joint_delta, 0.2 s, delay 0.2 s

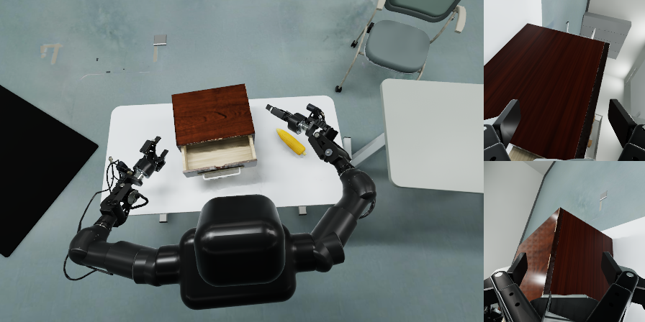R joints 54 -34 22 58 -51 20 16, 569 -189 228, 72 63 -29, 17 -57 -80, 87. L joints -22 52 -32 -79 10 -16 -17, 478 288 166, 84 -47 -25, 32 8 94, 85. Camera 29 -26 1193, 31 -2 -95, -9 -100 -1

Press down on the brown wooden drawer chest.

R644535408565286519452500 L672612541340621502306477
